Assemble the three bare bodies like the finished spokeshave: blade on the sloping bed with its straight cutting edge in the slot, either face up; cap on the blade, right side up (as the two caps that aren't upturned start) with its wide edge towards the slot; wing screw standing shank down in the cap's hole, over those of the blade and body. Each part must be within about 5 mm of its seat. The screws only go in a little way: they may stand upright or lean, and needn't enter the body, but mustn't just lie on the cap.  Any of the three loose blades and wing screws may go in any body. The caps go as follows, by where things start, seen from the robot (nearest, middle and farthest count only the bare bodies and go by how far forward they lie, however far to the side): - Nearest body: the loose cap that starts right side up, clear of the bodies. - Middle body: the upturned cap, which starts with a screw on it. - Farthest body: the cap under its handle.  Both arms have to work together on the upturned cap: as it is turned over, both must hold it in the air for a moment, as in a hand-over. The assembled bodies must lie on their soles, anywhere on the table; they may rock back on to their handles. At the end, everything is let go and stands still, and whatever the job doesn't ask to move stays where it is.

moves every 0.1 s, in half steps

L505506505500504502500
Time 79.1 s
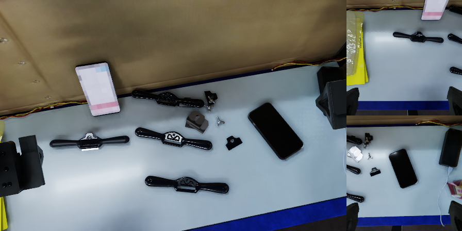C566 R571609305491588546598500520090 L436608280492589544598499520090

L508512512499510504500
L519528525495522511495
L529540537492532517495
L536550549491540521492
L535554557491544525495
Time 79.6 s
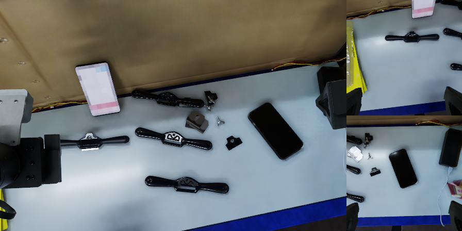C566 R571609305491588546598500520090 L443615285494590542600505503082

L532554558492544527493
L530552560494546527495
L530552560494546527493
L532554560494548527495
L534554561494548529493
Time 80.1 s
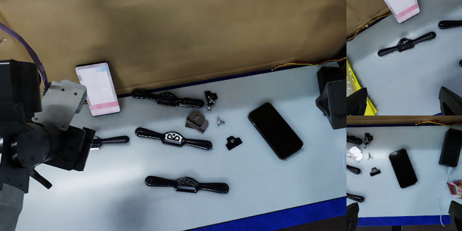C566 R571609305491588546598500520090 L451626296493592539594519473071

L534554559494548529495
L534554559494548527493
L532554558494548527495
L534556559494548527492
L537556557492550527495
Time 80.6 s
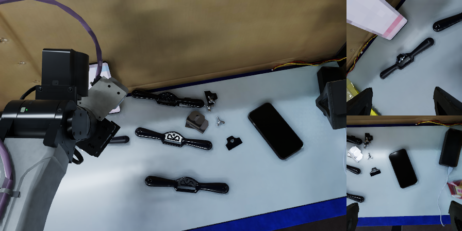C566 R571609305491588546598500520090 L460637306491592537578530445060

L537556557492550527493
L537552557494550527495
L537546563496550528493
L538538568498550528495
L540538570498550526493
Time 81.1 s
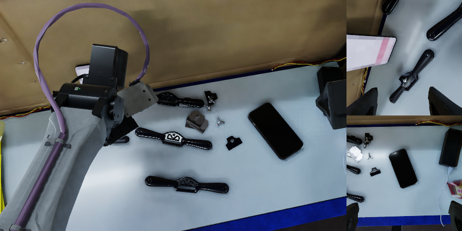C566 R571609305491588546598500520090 L467649315488593534555535424051

L539540566496550526495
L537544563494552527493
L540544562494552527495
L540546560494552527492
L540548560494552527495
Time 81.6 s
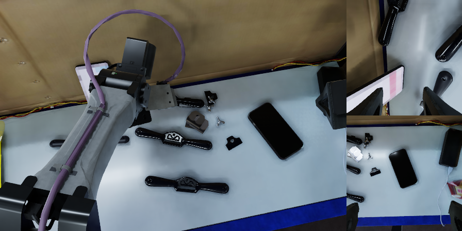C566 R571609305491588546598500520090 L476660327485593535521537410039

L539546558493550525493
L536542553493546523495
L528534541494538519500
L522528529494532517495
L519524525495526515495
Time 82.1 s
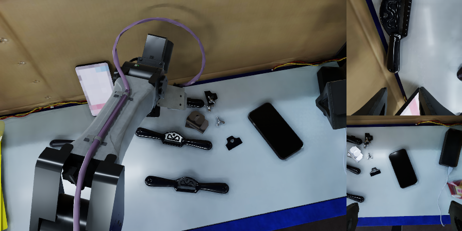C566 R571609305491588546598500520090 L482668335484592536494535407030

L518522522495524515500
L517522518495520513500
L514522513494518511500
L510518510494514509500
L510516510494512509500
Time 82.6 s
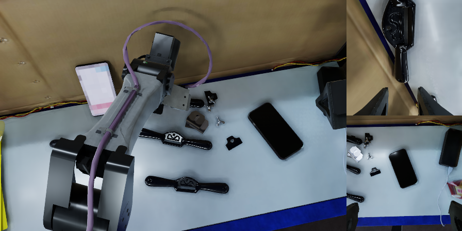C566 R571609305491588546598500520090 L485671338483591537483534407029

L510518508494512509500
L511520506494512509500
L508520500492510507500
L505516497493508505500
L503512497495504505500
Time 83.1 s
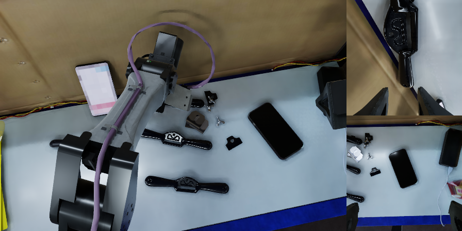C566 R571609305491588546598500520090 L486672340482591537477533408029

L503510497495504503500
L503510497495502503500
L503510497495502503500
L503510497495502503500
L503510497495502503500
L503510497495502503500
L503510497495502503500
L503510497495502503500
L503510495495502503500
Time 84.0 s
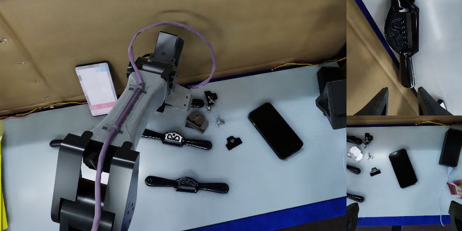C566 R571609305491588546598500520090 L486672340482591537477533408029

L502508492
L501504494
L499502496
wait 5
L498508502
L497512505
L498514508
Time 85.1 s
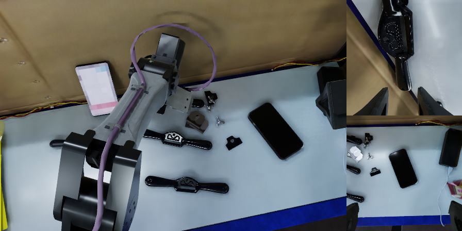C566 R571609305491588546598500520090 L486674340481592535475530408029

L498516510
L497514512
L497512516
L496512518
L496512520
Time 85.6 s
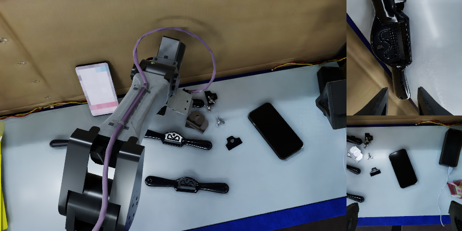C566 R571609305491588546598500520090 L486678340481592534475529408029

L496512520
L496512520
L496508518
L495508515
L494508517
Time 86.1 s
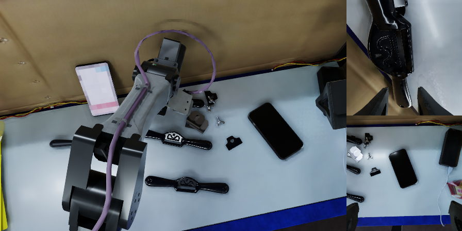C566 R571609305491588546598500520090 L487680341481592534474529408029

L492512517
L492514517
L490516516
L491516514
L491512514
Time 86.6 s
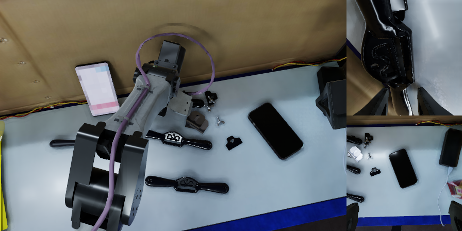C566 R571609305491588546598500520090 L486683342480592534474529408029

L491508514
L491510512
L492508510
L490510508
L490510508
L490510506
L490510506
L490510506
L490510506
L490510506
L490510506
L490510506
L490510506
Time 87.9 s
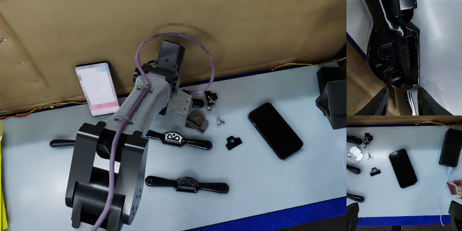C566 R571609305491588546598500520090 L486684344481591536474531408029

L500500500500500500500
L500500500
hold
hold
L501500496
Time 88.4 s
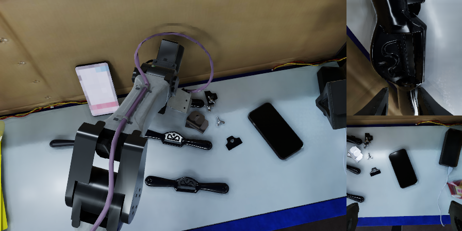C566 R571609305491588546598500520090 L486684344481591537474531409029

L501500496
L501500496
L501502494
L501502494496500501495
L502502492494500501495
L502504492492500500493
L500502490492500500495
L500502492492500500500
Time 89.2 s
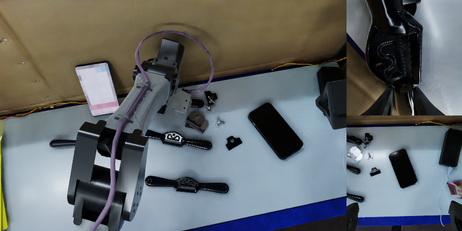C566 R571609305491588546598500520090 L486684344480592534474528408020

L500502492494500501500
L500502492496500501492
L500500492496500501492
L499500494496500501490
L501500494498500500492
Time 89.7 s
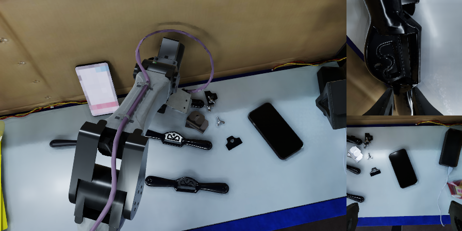C566 R571609305491588546598500520090 L486684344480592533474527407018

L501500494498500500492
L499500494
L499500494
L499500494
L499500494
L499500494
L499500494
L499500494
L499500494
L499500494
L501500496
L501500496
L501500496
L501500496
L501500496
L501500496
L501500496
L501500496
L501500496
L501500496
L501500496
L501500496
L499500496
L499500496
L501500496
L499500496
L499500496
L499500496
L501494496
L501488496
L502470490
L503450486
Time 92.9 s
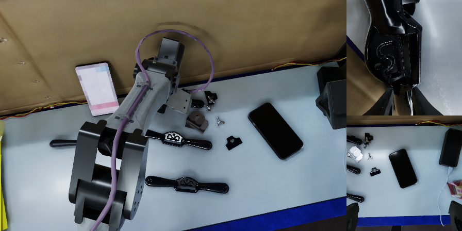C566 R571609305491588546598500520090 L486684343480592532474526407018

L506426473
L510402465
L509394475507498497490
L514396491513498497490
L517418508515498497490
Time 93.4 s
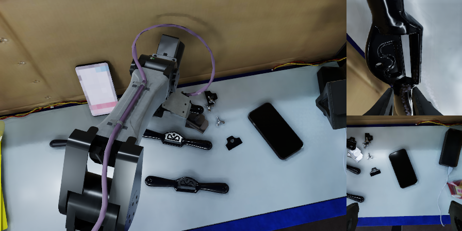C566 R571609305491588546598500520090 L485675336478594527474521406018

L514442511513500497490
L512456513513500499490
L511456517513500497490
L511456517513500497490
L512454519515500497490
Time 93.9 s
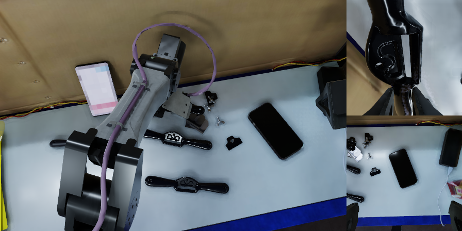C566 R571609305491588546598500520090 L485675335478594526474520406018

L512454519515500497490
L512454521515498497490
L512452521515500497490
L512452521515500497490
L512452521515500497490
L512452521515500497490
L512452521515500497490
L512452521515500497490
L512452521515500497490
L512454521515500495490
L510458521513500497490
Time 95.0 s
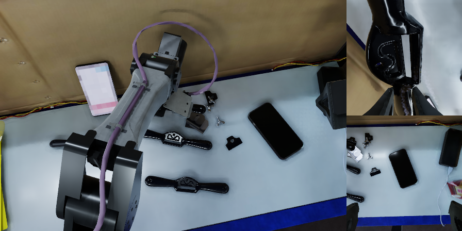C566 R571609305491588546598500520090 L486672335479594528473522406018

L507470516511498496490
L505484513507498497490
L504490511506498499490
L504490511
L504490511
L504490511
L501490513
L501490513
L498484502
L492480490504496499490
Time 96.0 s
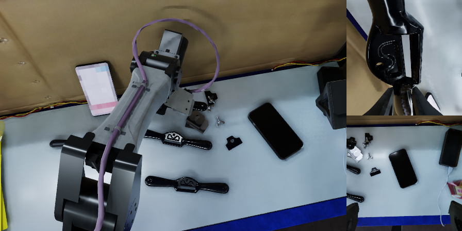C566 R571609305491588546598500520090 L486670335479593529474524406018

L481472465504490499490
L472470443504486499490
L472478449504486499490
L469488446504486499490
L465500445504484499490
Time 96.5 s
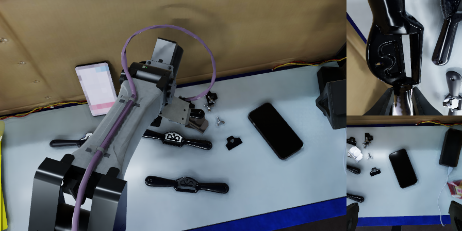C566 R571609305491588546598500520090 L483664326479593529479525405018

L465512443502484500490
L464514441502482500490
L461516444506480499490
L460516446506482499490
L459518442506480501490
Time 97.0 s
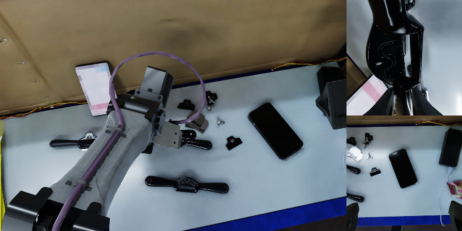C566 R571609305491588546598500520090 L478667311477594526487523404018

L459518444506480499490
L462518447506482501490
L460528448504482501490
L465534455504484501490
L470534467504486501490
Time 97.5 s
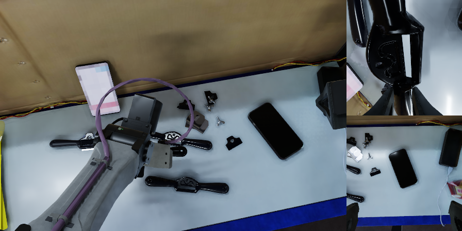C566 R571609305491588546598500520090 L472671297475594525496524403018

L479540483504490501490
L485540501504492501490
L489542506504494501490
L489544504502494502490
L488544499
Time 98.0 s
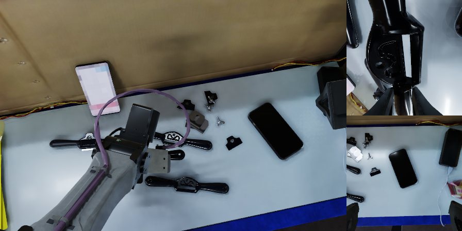C566 R571609305491588546598500520090 L471675296475593527499528404018

L486546497497496503490
L487544495495496503490
L487544495495496503490
L487546495495496503490
L487544493495496503490
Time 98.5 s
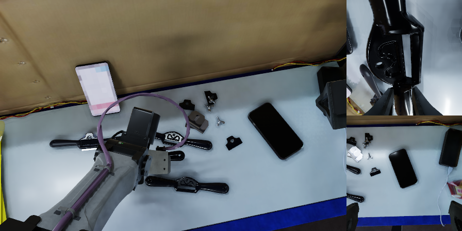C566 R571609305491588546598500520090 L471678297475593528499529404018

L485540493495496503490
L487534493495496503490
L487530493495496503490
L487530493493496505490
L486530491493496505490
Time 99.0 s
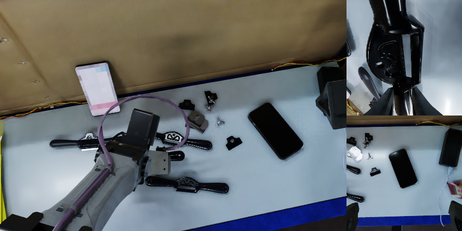C566 R571609305491588546598500520090 L471679297476593528500529404018

L486530491493496505490
L486528491493496505490
L486526491493496505490
L486528491493496505490
L486528491493498505490
L488526491493498505490
L488528491493498505490
L486528491493498505490
L488526491493496505490
L488526491493498505490
L486526491493498505490
L488528491493498505490
L488528491493498505490
L486526491493498505490
L486526491493498505490
L488528491493498505490
L488528491493498505490
L486528491493498505490
L486526491493498505490
L488526491493498505490
L488528491493498505490
L486526491493498505490
L486528491493498505490
L488526491493498505490
L488526491493498505490
L486528491493498505490
L486528491493498505490
L486530491493498505490
L486534491493498505490
L484538490493498505490
L482542490493498505490
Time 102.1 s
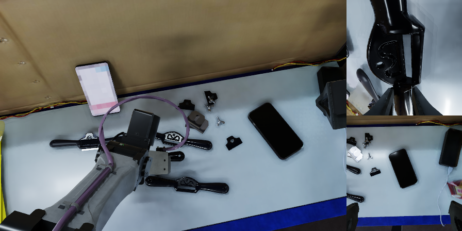C566 R571609305491588546598500520090 L471680297475593528500529404018

L482544488493498505490
L482540490493498505490
L484536490493498505490
L486532491493498505490
L486530491493498505490
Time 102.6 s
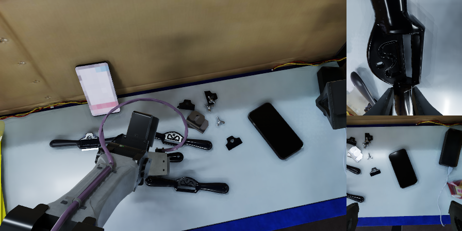C566 R571609305491588546598500520090 L471682297475593528501529404018

L486530489493498505490
L486530489493498505490
L486530489493498505490
L486530489493498505490
L484530488493498505490
L486524489493498503490
L489516494
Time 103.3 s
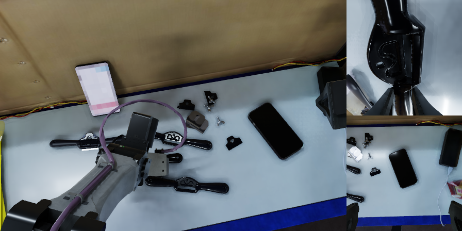C566 R571609305491588546598500520090 L470684297475593527501528404018

L490518492
L492518492
L492518492
L492518490495500503490
L492518490495500503490
L492516490495500503490
L500500500500500500490
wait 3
R492512507 L498500500500500500506
R484522515
R471544529500498500488 L500494498500500500514
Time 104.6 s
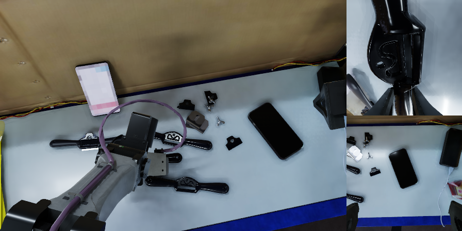C566 R570611306491589545598499521087 L470684297475593528501529404020

R459556538500496500488 L503488497500500500511
R455562547502498500494 L503484495500500500506
R456564554504498501491 L505474487
R457562558506500501491 L508462483
R454562560506500501494 L511452478
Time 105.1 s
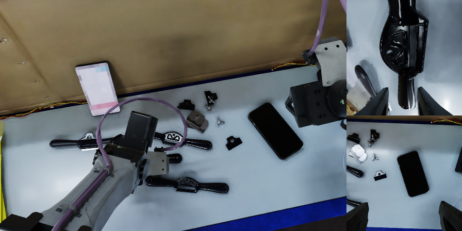C566 R561624312489590542597500526070 L470679297475592530502531405028

R465544550508502502500 L510460482
R465546550508502502490 L501470484497498495500
R463548549508502502490 L493478486496496489500
R454560553505500503495 L490478488496496483500
R464552545 L492482488496496483500
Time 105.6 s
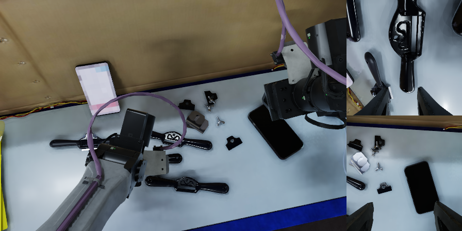C566 R553635320487589543596500528060 L470672295478593530505532405028

R464552545503500503490 L490488490496498479500
R461550547506500501490 L488492491497498475500
R452562551504498501494 L483494492498498471500
R460554541 L490498490497500475500
R462554541504500501491 L495502487496502472506
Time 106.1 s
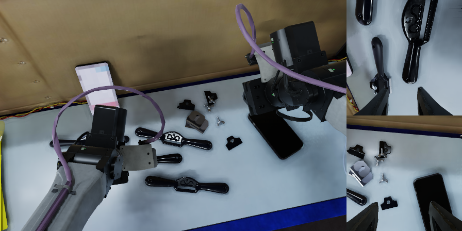C566 R545645327486590542595500531048 L466669295489594531515532407029

R462554543506500501491 L494504489497504469506
R453564547504498501495 L488502489499502465500
R463556539 L494502490500504471500
R463556539502500502490 L500500492501504469500
R460550544505500503490 L499498496501504467500
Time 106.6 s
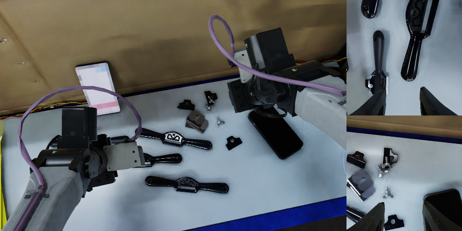C566 R539656333485590541594500533037 L462668295502595532522530407034

R450558551505498503494 L491496496502502464500
R458546544506498501500 L497496495502502470500
R454540549508498502491 L501494496503504466505
R453536555509498504491 L498492498504504464505
R448544560509498504495 L492490498505502460500
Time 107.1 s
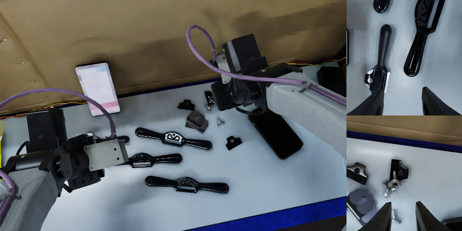C566 R531668340484590541593500536023 L456666295519592535532528410038

R454546549505498503500 L486488499504500452500
R460538541 L485486501506502446500
R473518531505500503500 L483486502505500440505
R483502523507502504500 L485484501505502438505
R488498516506502501500 L489480502508502434505
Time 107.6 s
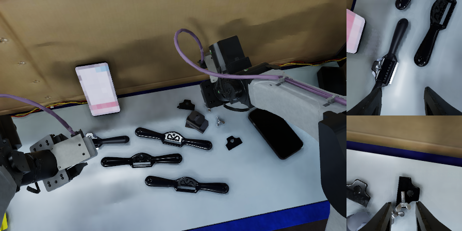C566 R526675345483589542593501537023 L446663296540582541546521413043

R491498512 L492478500508502434500
R492500508 L492476498510500435500
R492500508 L497476497509500439500
R494500509 L503478497508500446500
R494500509 L505478497506500452505
